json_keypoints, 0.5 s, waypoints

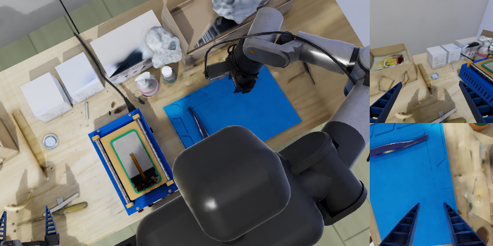R 303 -251 68, -8 23 -97, 97 -21 -13, 42. L 248 406 203, 90 -37 -24, -38 -92 0, 101. Camera 77 45 1381, 15 -8 -99, -49 -87 0
{"right": {"points": [312.7, -278.4, 184.5, 272.9, -244.2, 72.3, 332.6, -257.0, 64.1]}, "left": {"points": [140.9, 450.6, 232.4, 225.1, 349.9, 203.7, 271.6, 461.6, 203.1]}}

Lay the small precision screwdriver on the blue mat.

{"right": {"points": [293.8, -388.3, 176.9, 275.7, -344.7, 62.3, 307.7, -397.2, 54.1]}}
